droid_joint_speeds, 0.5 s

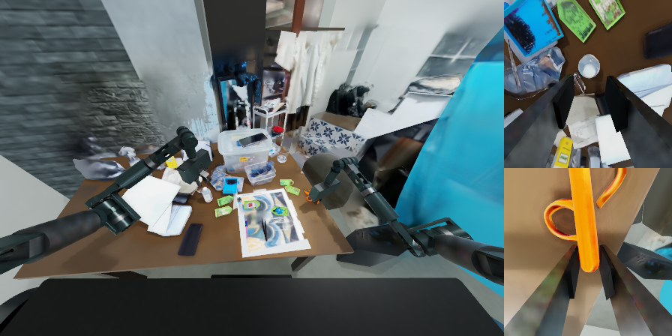R joints -59 62 66 -82 36 102 -9, 552 -378 15, -1 0 -100, 44 -90 0, 20. L joints -135 -79 141 -89 -42 110 63, 573 256 160, 0 1 -100, -90 44 1, 33. Torso joints 59. Base. Camera 108 2 721, 71 0 -70, 0 -100 0

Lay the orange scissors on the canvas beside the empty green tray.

[0.02, 0.01, -0.11, -0.39, 0.08, 0.25, 0.00, 0.90, 0.00, 0.00, 0.00, 0.00, 0.00, 0.00, 0.00, 0.60, 0.000, 0.000, 0.000, 0.000]
